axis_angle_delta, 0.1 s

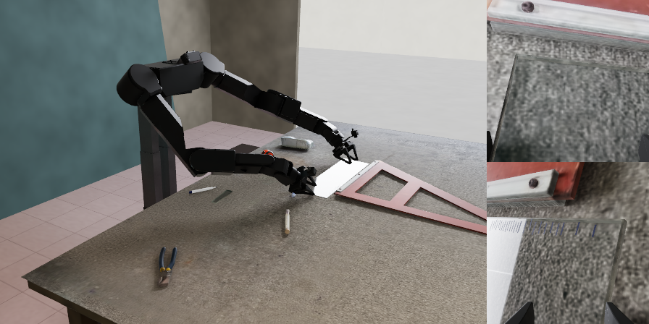R 563 162 25, 54 61 -59, 24 -77 -59, 39. L 561 582 21, 74 -7 -66, 3 -99 14, 87. Camera 1326 -1475 791, -52 78 -34, 83 56 0

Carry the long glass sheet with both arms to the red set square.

right position: -0.6 2.2 1.3; rotation: 0.49 -0.29 0.82 2.5; gripper: 3.8
left position: 0.8 -0.7 -0.4; rotation: 0.04 0.70 -0.72 0.6; gripper: 8.5
